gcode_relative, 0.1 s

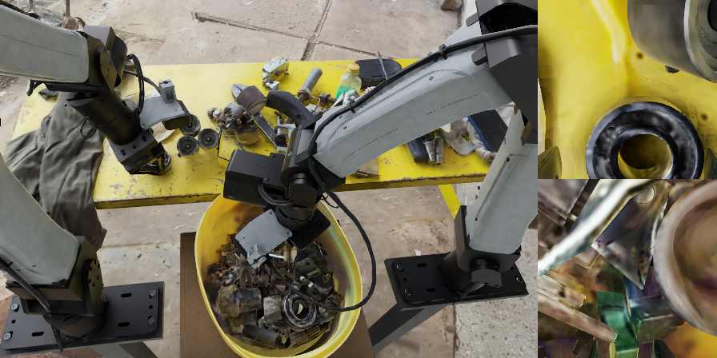R 124 -33 -22, 20 -5 -98, 81 56 14, 24. L 268 199 23, 13 -28 -95, -91 -41 0, 65. Camera -174 80 567, 56 -13 -82, -13 -99 6

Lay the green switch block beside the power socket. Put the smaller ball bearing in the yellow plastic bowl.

T1 G91 G1 X-0.3 Y-0.3 Z-0.4 A0.0 B0.0 C0.0 S23.5
T2 G91 G1 X0.0 Y0.0 Z0.0 A0.0 B0.0 C0.0 S65.6
